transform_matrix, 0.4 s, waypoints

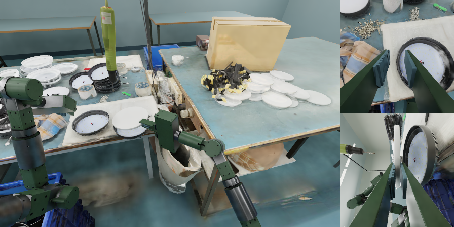R 608 107 80, 52 85 -10, -5 -9 -99, 8. L 651 428 95, 62 3 -78, 9 -100 3, 26. Base. Head 0 40. Camera 135 1 522, 77 0 -64, 1 -100 0
right matrix: 0.852 -0.054 0.522 0.608 -0.524 -0.089 0.847 0.107 0.001 -0.995 -0.104 0.080; gripper: 0.008
left matrix: 0.780 0.091 0.619 0.651 0.090 -0.995 0.033 0.428 0.619 0.030 -0.785 0.095; gripper: 0.026
base: 0.000 0.000 0.000
head: 0.000 0.700

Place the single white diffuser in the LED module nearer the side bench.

right matrix: 0.853 -0.053 0.520 0.606 -0.523 -0.083 0.849 0.109 -0.002 -0.995 -0.098 0.077; gripper: 0.000
base: 0.000 0.000 0.001
